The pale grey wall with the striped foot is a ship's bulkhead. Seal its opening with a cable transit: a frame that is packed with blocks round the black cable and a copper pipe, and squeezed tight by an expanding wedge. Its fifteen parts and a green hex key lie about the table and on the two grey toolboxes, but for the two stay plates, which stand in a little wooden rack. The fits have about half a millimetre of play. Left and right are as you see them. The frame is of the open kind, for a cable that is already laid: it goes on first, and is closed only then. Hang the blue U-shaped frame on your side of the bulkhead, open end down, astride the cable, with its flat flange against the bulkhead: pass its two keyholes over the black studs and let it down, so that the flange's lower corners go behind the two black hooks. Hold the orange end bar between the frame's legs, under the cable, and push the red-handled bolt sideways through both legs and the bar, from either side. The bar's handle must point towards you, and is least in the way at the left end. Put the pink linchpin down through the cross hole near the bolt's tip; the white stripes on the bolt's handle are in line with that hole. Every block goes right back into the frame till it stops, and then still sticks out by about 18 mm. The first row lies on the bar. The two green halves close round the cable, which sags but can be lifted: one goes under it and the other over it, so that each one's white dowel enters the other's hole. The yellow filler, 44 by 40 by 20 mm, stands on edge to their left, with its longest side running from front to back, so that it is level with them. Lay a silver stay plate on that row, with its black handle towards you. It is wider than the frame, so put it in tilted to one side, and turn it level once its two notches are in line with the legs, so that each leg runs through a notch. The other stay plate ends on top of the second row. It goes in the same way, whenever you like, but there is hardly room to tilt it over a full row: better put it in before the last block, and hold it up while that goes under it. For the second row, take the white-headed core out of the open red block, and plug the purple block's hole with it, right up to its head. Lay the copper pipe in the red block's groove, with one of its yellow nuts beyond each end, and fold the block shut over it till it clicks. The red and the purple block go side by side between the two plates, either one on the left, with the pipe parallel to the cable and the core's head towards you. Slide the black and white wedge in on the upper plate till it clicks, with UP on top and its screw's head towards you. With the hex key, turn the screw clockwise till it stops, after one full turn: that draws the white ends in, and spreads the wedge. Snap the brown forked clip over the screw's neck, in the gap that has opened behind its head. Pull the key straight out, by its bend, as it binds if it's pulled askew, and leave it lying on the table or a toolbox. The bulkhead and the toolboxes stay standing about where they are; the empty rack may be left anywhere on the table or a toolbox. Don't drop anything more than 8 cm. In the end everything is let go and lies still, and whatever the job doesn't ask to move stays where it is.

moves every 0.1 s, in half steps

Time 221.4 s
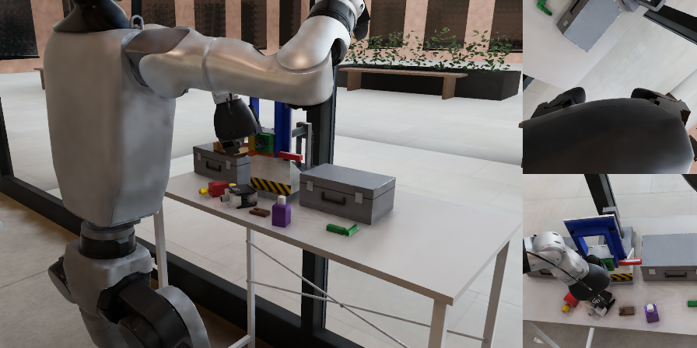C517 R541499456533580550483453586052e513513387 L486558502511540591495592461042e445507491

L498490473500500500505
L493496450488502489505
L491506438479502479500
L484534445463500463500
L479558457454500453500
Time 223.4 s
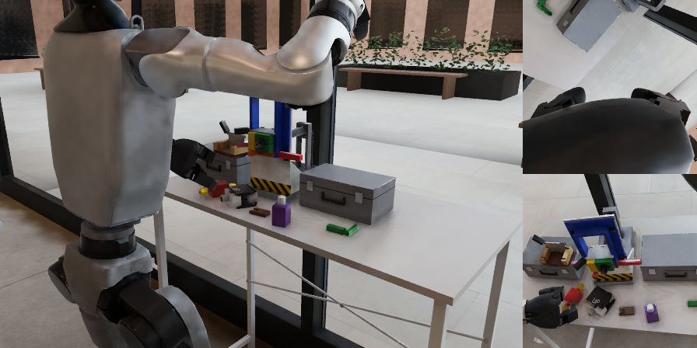C517 R541499456533580550483453586052e513513387 L468589506554569549555515418043e411534492

L496504495
L497502497
hold
hold
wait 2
L503506503
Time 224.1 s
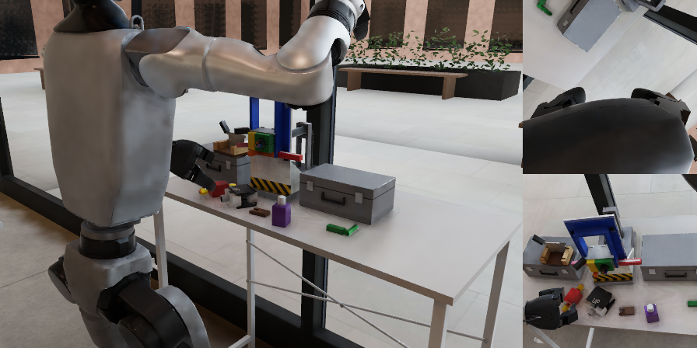C517 R541499456533580550483453586052e513513387 L468589506554569548555514418043e411535492

L504510505
L505516509
L504516510
L505512509
L504512510
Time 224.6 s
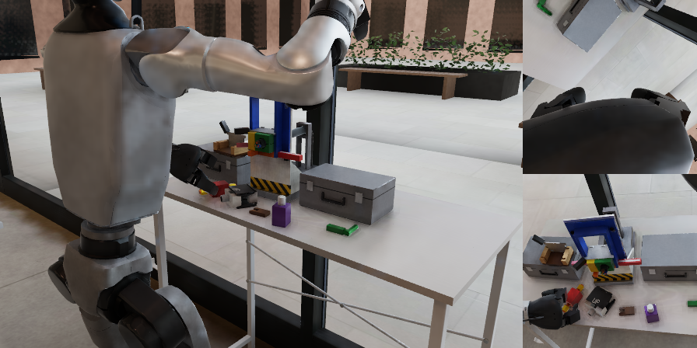C517 R541499456533580550483453586052e513513387 L469592506554569547555514417043e413537491

L505512509
L506514510
L506512513
L505510512
L502504509
